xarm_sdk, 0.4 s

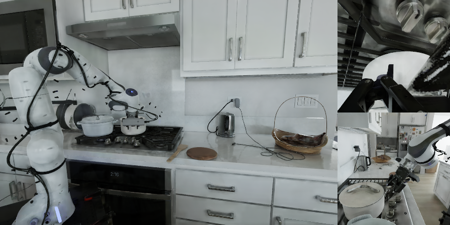R 476 314 118, 20 60 -78, -94 35 2, 58. Camera 79 -820 398, 52 84 -14, 85 -53 -1
arm.set_servo_cartesian([476.0, 313.9, 118.0, 178.3, 39.2, -111.4])
arm.set_gripper_position(565)

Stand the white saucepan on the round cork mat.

arm.set_servo_cartesian([480.2, 318.7, 114.5, 179.8, 39.2, -111.0])
arm.set_gripper_position(562)
